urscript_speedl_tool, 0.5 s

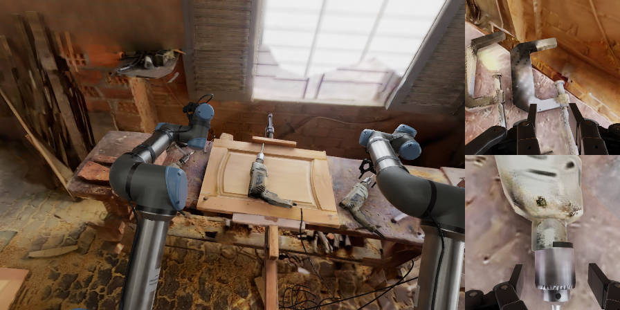R 712 968 791, -28 94 -20, -66 -3 75, 65. L -192 862 1033, -32 78 54, 86 0 51, 33. Camera 995, 2 71 70, 100 -3 0

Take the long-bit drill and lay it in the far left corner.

speedl(in_tool([0.000, -0.001, 0.001, 0.00, 0.00, 0.00]), a=5) # right
rq_move(255) # right
speedl(in_tool([0.022, -0.018, -0.036, -0.04, 0.03, 0.04]), a=5) # left
rq_move(154) # left
